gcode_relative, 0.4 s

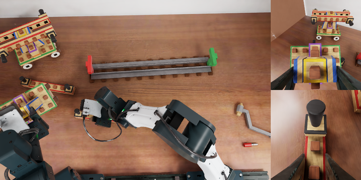R 258 202 20, 10 70 -71, 99 -13 1, 31. L 199 362 256, 78 44 -43, 50 -87 1, 63. Camera 31 29 898, 35 0 -94, -3 -100 -1

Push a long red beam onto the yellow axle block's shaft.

T1 G91 G1 X15.5 Y-13.5 Z59.0 A4.6 B6.6 C-7.1 S0.0
T2 G91 G1 X0.0 Y0.0 Z0.0 A0.0 B0.0 C0.0 S21.6
